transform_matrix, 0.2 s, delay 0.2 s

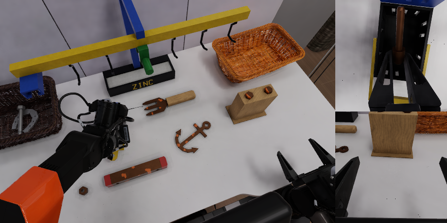R 127 -330 110, 100 0 -7, 0 -100 1, 97. L 370 127 46, 49 -5 -87, -17 -99 -3, 14. Camera 89 50 655, 43 -16 -89, -34 -94 0
right matrix: 0.068 0.003 0.998 0.127 0.006 -1.000 0.002 -0.330 0.998 0.006 -0.068 0.110; gripper: 0.097
left matrix: 0.854 -0.166 0.493 0.370 -0.160 -0.986 -0.054 0.127 0.495 -0.033 -0.868 0.046; gripper: 0.014

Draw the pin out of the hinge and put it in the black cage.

left matrix: 0.855 -0.165 0.491 0.372 -0.160 -0.986 -0.052 0.128 0.493 -0.034 -0.870 0.034; gripper: 0.000
